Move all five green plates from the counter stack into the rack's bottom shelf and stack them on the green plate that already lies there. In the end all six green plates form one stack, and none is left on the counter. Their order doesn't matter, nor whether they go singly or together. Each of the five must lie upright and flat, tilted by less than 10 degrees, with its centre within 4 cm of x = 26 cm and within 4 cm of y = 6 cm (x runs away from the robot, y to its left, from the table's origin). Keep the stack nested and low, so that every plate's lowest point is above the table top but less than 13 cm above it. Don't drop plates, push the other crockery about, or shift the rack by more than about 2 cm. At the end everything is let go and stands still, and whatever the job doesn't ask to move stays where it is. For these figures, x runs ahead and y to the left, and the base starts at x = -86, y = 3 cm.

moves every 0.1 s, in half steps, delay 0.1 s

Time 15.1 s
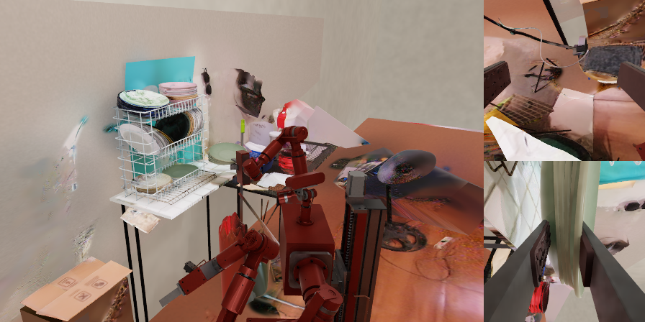C520 R484668703461510592497401510020e553619667 L450684463426566508536531588094e488686423 E440515

R447500426
R438500434
R430500445
R422500455
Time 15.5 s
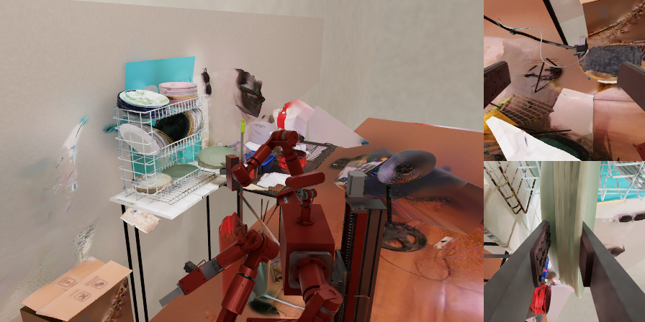C520 R468668686461510591497401510020e537622653 L450684463426566508536531588094e488686423 E440515

R414500469
R410502478
R410502494
R411502508e432538508
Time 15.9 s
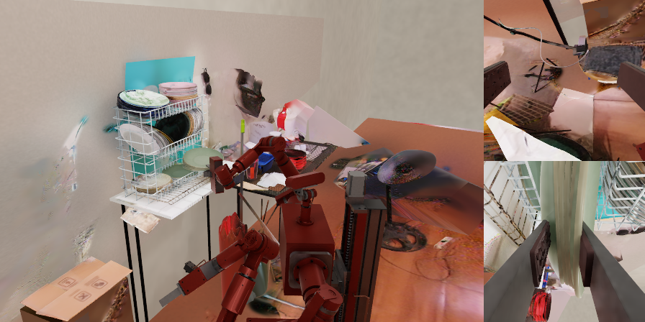C520 R450668682461510591497401510020e525627649 L450684463426566508536531588094e488686423 E440515

R414504528e436538522
R414506540
R429506550
R441506554
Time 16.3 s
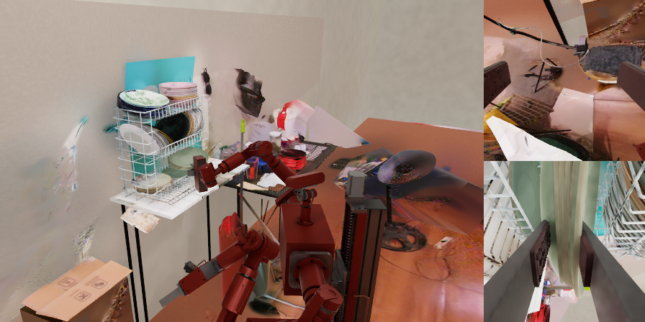C520 R430669691460510591497401509020e513634653 L450684463426566508536531588094e488686423 E440515

R456506556
R465508556
R474510556
R480508557
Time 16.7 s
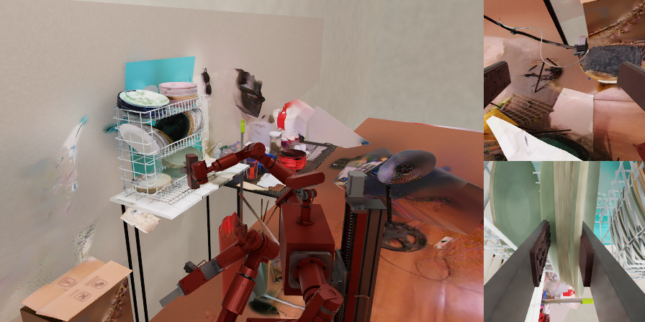C520 R423670701460510591497401509020e509638658 L450684463426566508536531588094e488686423 E440515

R489506542
R494504527
R498502512
R500500504
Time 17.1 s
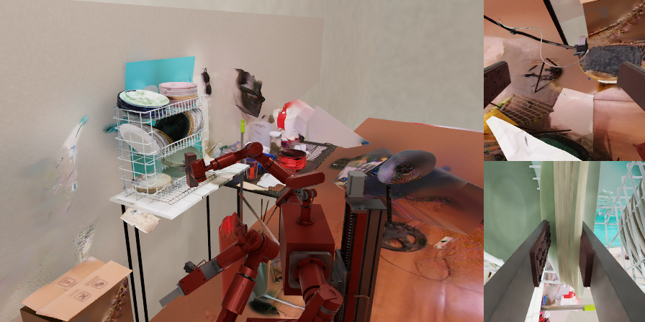C520 R421671708461510591497401510020e508639662 L450684463426566508536531588094e488686423 E440515

hold
hold
R496508503496504498490
R494516503493508496490
R492526502489510496490
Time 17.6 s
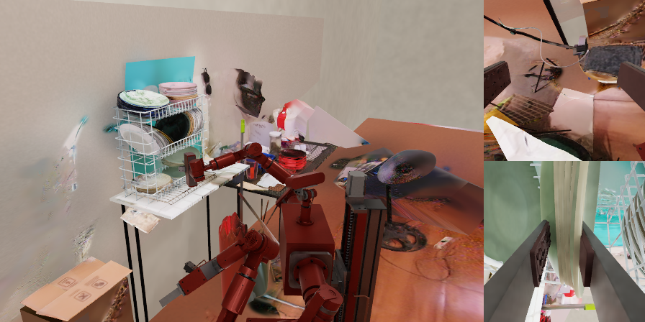C520 R420674708465515593496401514020e506641661 L450684463426566508536531588094e488686423 E440515

R487532502487512495490
R489528503487510495514
R492522502490508497500
R496514503492504498496
